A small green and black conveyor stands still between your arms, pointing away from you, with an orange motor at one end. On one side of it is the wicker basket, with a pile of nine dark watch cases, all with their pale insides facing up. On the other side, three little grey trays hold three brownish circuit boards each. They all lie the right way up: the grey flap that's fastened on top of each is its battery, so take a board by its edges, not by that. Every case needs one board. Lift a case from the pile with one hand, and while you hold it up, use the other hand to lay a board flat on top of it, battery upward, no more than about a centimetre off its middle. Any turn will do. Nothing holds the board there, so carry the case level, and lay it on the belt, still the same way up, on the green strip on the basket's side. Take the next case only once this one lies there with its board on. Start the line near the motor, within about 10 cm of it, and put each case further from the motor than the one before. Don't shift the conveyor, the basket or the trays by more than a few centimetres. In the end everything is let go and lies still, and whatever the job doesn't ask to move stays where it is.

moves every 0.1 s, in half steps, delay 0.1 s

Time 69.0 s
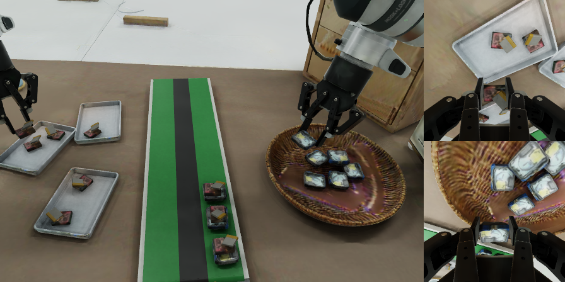C541 R555610377466591477558502419042e592504282 L411608380518597485568498573031e405504277

R436478483496516499490 L574438471497472500490
R433488483497518500490 L585456468497472500490
R433494489500520500490 L591470465496472502490
R433498492501520499490 L591482462496470502490
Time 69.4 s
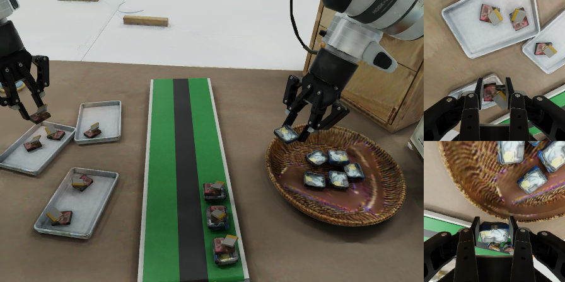C541 R545607375463590478550500414042e590503279 L423601380521597488558498582031e407502272

R433498492501520499490 L592490461497470500490
R432498493501520499490 L590492464499470501490
R432498493501520499490 L588494468501470501490
R432498493501520499490 L588494468503470503490
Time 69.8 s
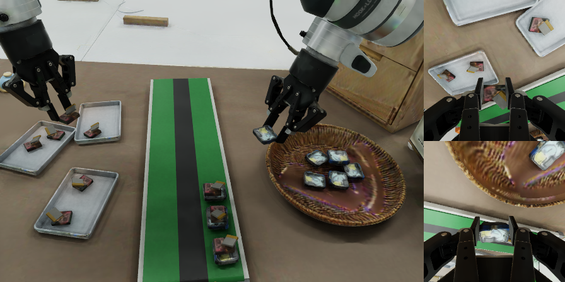C541 R534607374462590482541499409042e588503278 L438600376523597488547500588031e409501270

R432498493501520499490 L590496469503470503490
R432498493503520500490 L587496469503470503490
R431498495503520500490 L587494469504470501490
R432498493503520500490 L586494471504468501490
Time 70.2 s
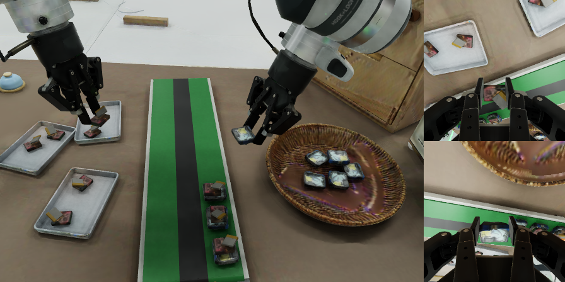C541 R524607373460590486532499405042e586502277 L453599374524597491535501594031e411501268

R432498493501518499490 L586494471504468501490
R431498495501518499490 L586496474504468501490
R431498495501520499490 L584496475501470501490
R435498496503518500490 L576498475501472501490
